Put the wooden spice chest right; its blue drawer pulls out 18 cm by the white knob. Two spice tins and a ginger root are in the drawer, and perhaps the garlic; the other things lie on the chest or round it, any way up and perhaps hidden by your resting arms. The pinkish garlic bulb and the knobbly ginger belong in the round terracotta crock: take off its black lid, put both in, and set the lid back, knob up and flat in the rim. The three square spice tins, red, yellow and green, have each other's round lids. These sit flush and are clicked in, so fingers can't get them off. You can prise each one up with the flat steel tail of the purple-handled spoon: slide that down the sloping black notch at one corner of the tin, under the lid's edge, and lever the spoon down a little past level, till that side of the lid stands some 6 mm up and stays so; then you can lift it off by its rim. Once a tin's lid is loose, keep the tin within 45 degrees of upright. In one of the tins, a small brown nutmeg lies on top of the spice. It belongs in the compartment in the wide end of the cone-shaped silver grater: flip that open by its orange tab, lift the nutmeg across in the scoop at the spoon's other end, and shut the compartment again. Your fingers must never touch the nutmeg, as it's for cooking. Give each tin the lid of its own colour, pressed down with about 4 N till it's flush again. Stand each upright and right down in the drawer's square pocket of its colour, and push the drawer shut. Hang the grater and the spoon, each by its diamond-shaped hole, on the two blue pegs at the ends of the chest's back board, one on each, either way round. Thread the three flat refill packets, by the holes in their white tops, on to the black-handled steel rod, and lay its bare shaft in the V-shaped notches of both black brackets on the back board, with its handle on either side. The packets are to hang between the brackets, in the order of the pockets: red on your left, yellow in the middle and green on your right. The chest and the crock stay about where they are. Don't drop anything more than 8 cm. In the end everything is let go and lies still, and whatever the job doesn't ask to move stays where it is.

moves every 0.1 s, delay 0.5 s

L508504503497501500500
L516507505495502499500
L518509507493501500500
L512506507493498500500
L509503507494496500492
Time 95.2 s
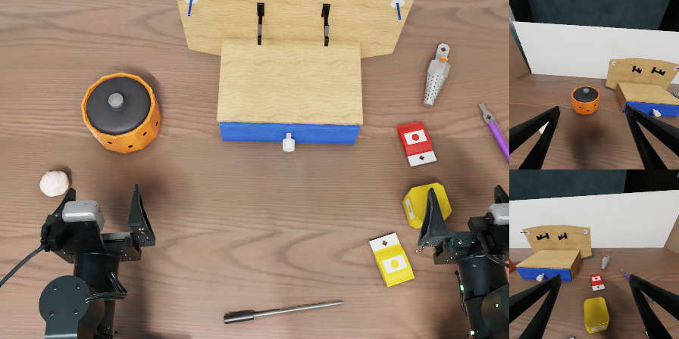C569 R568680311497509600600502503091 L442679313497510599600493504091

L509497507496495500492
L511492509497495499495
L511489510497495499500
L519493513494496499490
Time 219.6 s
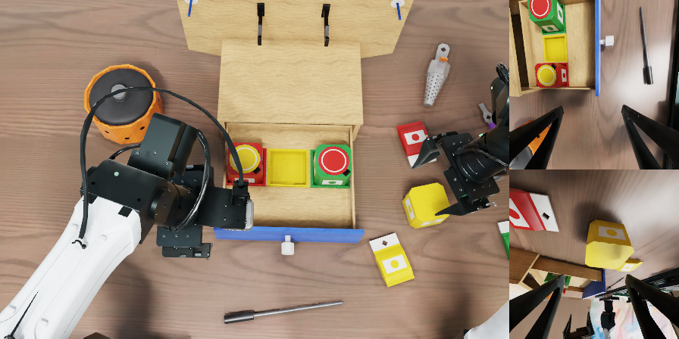C569 R566711320452587487530502405082 L477697307530594514497516401081

R499505491497502502500
R499505491497502502500
R499505490497502502500
R500504493498501502500
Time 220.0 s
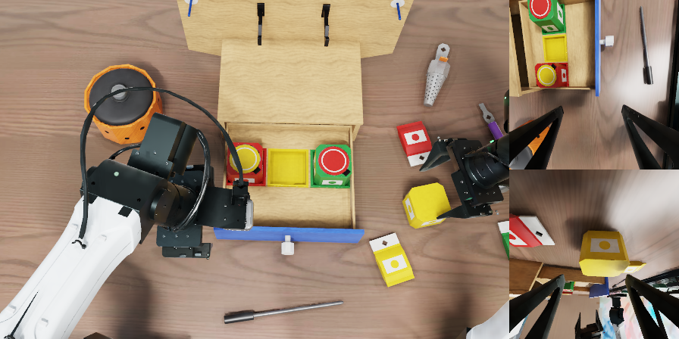C569 R567714320449585489524502403082 L477697307530594514497516401082

R500502496
hold
hold
hold
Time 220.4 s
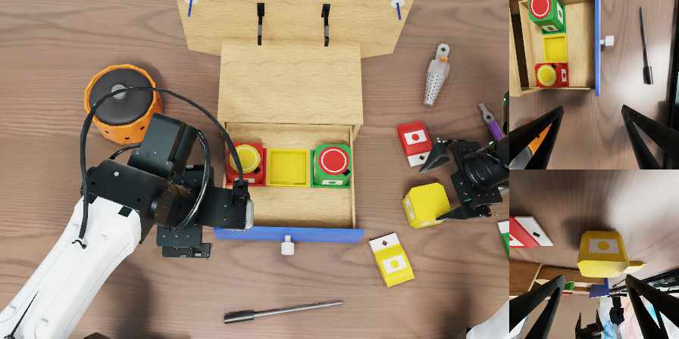C569 R567714319448585488523500403082 L477697307530594514497516401082

hold
hold
R500506498499500500500
R500510496
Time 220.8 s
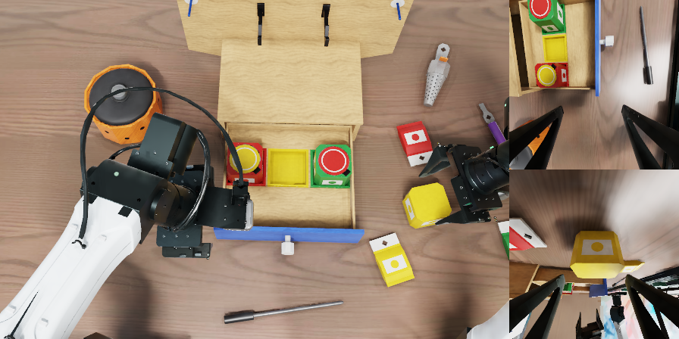C569 R567715318447584488522500402082 L477697307530594514497516401082

R500509495
R500508496
R501508499
R501509499499500499500
R500506499
R501505500
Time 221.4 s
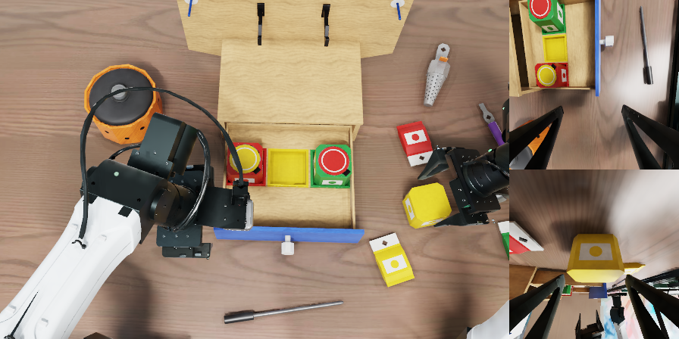C569 R567717317447584487522499402082 L477697307530594514497516401082

R502506501501500498500
R502508502
R501505500
R501503499
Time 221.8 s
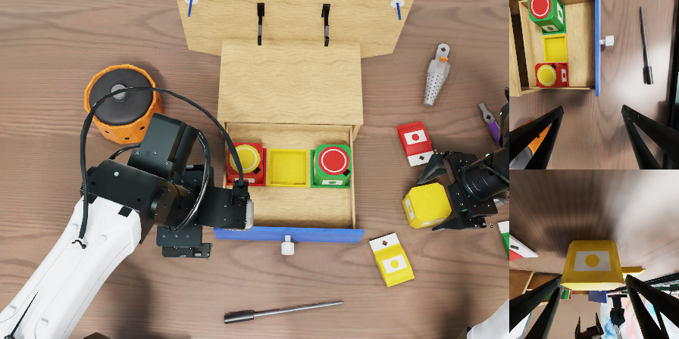C569 R567720317447584487522499402082 L477697307530594514497516401082

R501501499
hold
hold
hold
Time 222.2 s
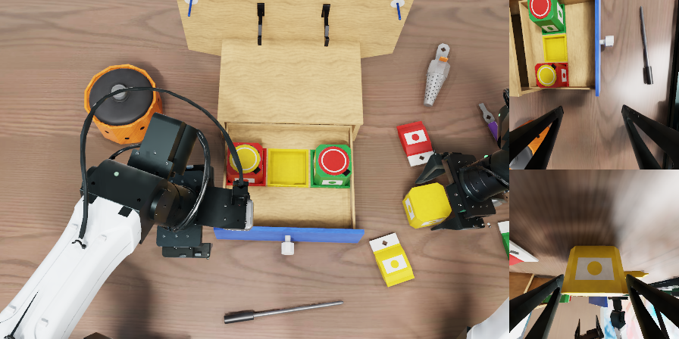C569 R567722317447584488522500402082 L477697307530594514497516401082

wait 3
R501501500500500499460
R500501500500500499460
R500500500500500500460
R500500500500500500460
R500500500500500500460
R500500500500500500460
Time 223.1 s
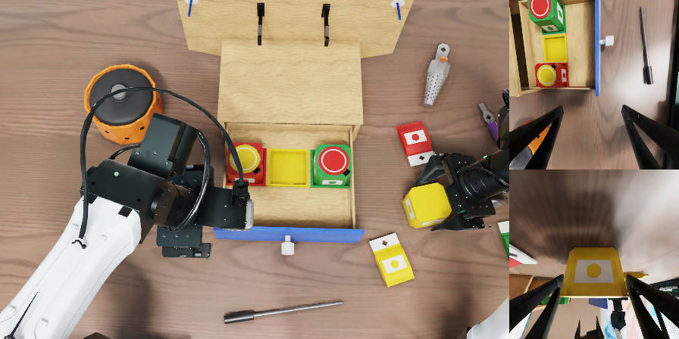C569 R567722317448584488521499402061 L477697307530594514497516401082

hold
hold
hold
hold
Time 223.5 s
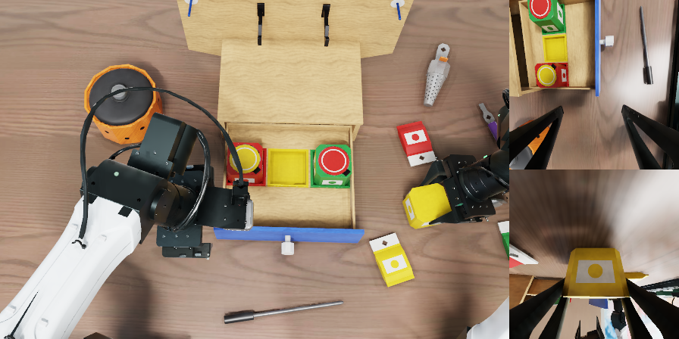C569 R567722317448584488521500402060 L477697307530594514497516401082

R501495505502500499490
R502489510504500499490
R499480509504499499490
R497471509504498499490
R496465506506497497490
R495463505509497495490
R499467503513496485490
R501473500515496477490
R504481494516495469490
R507486490516496465490
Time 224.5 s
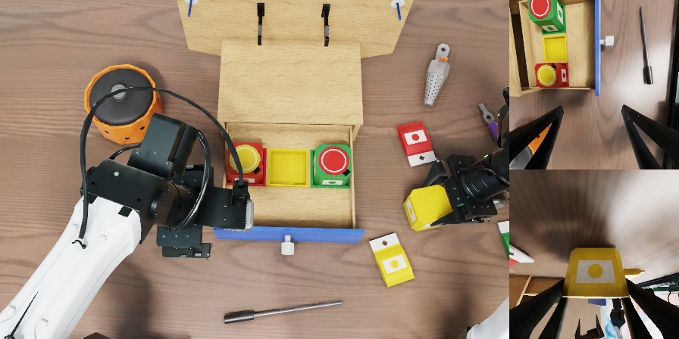C569 R567720316448584485522496402060 L477697307530594514497516401082

R511490490516497462490
R514492490517498460490
R517494491518498459490
R519494492519499458490
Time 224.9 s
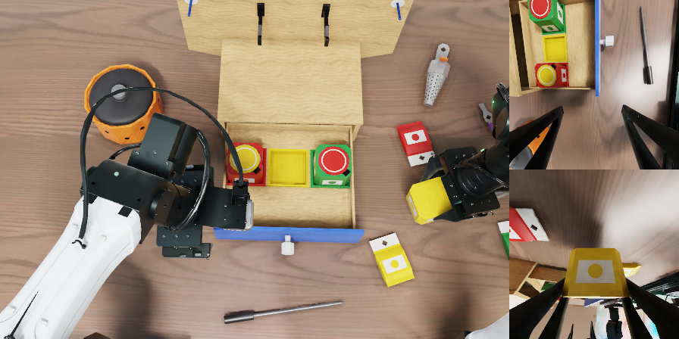C569 R565711316467594495530505405060 L477697307530594514497516401082

R521497493519499457490
R521498494520499456490
R522496496522499455490
R521493498524499456490
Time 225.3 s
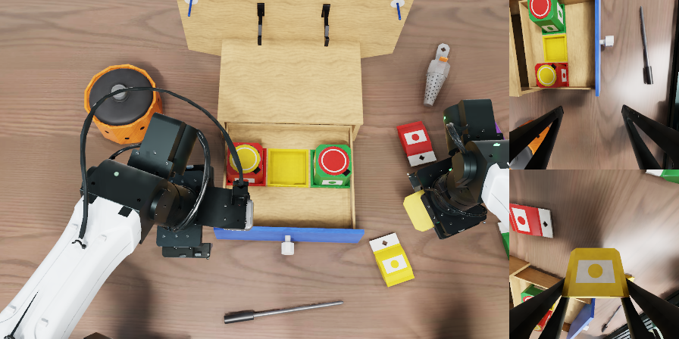C569 R564711312504599510541508409060 L477697307530594514497516401082

R522493500523500460490
R521492501523501464490
R517496505519502475490
R512502507516502485490
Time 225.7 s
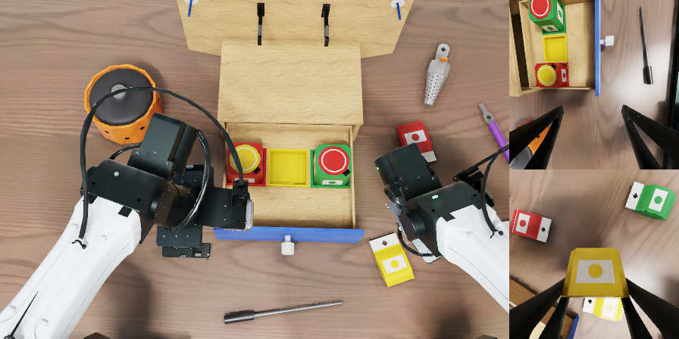C569 R566715307541587526552501415060 L477697307530594514497516401082

R508498508512501492490
R505494505508500494490
R503491504506499495490
R502491504505499495490
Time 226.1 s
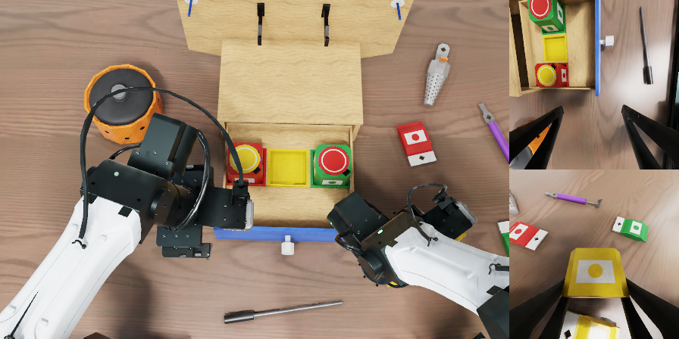C569 R569718305565566537554494416060 L477697307530594514497516401082

R502492504504499496490
R502492504504499496490
R501493503503499497490
R501495502502499498490
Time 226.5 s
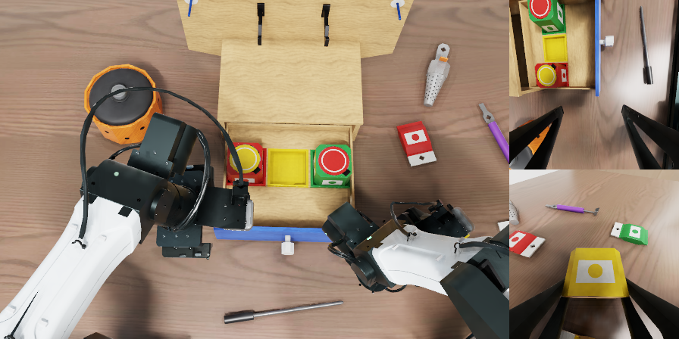C569 R571720306571558541552497415060 L477697307530594514497516401082

R500497502
hold
hold
R500502500
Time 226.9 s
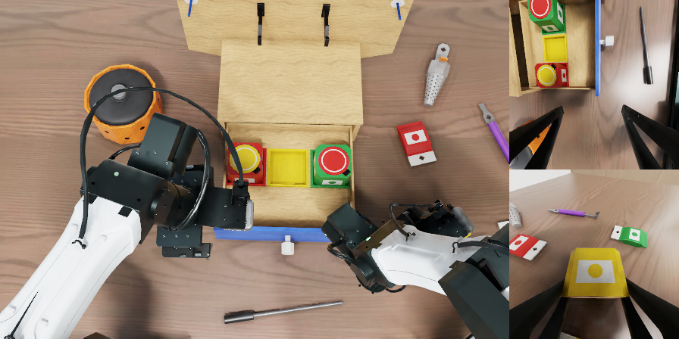C569 R572719306572555543552498415060 L477697307530594514497516401082

R500505500
R500507499
R500508499
R501507498
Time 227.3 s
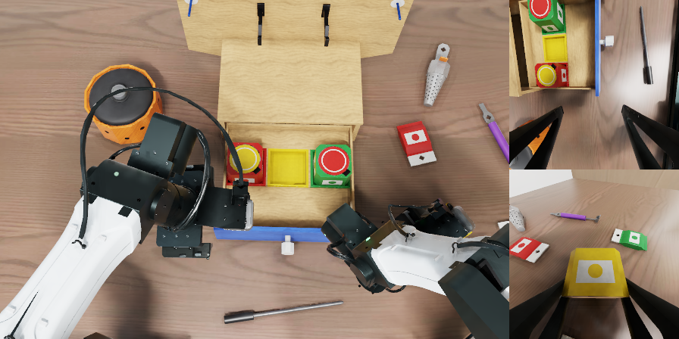C569 R572718307572553544553498415060 L477697307530594514497516401082

R501505498
R501504498
R501504499
R500504499
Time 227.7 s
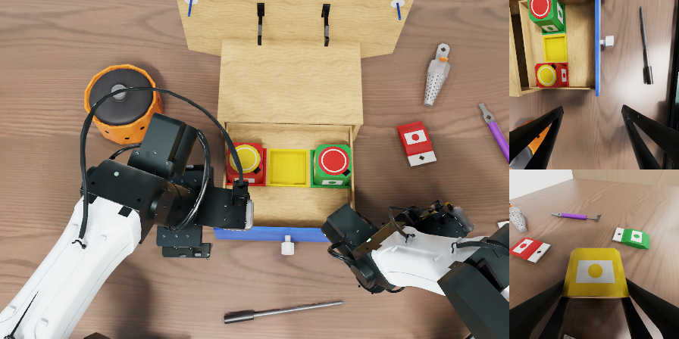C569 R572719307572553545553500415060 L477697307530594514497516401082

R501503498
hold
hold
R500501500499500500519
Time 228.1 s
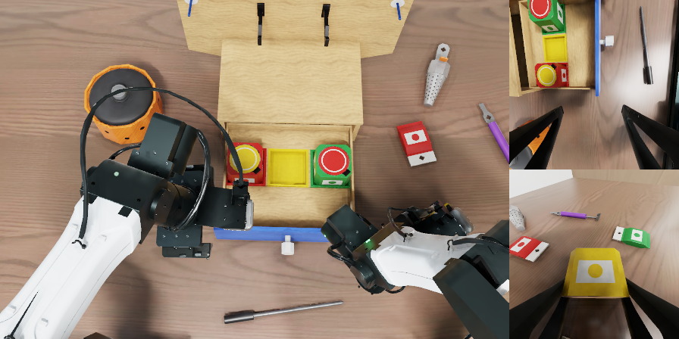C569 R572720307572553545553500415060 L477697307530594514497516401082

R500500500499500500519
R499500500500500500517
hold
hold
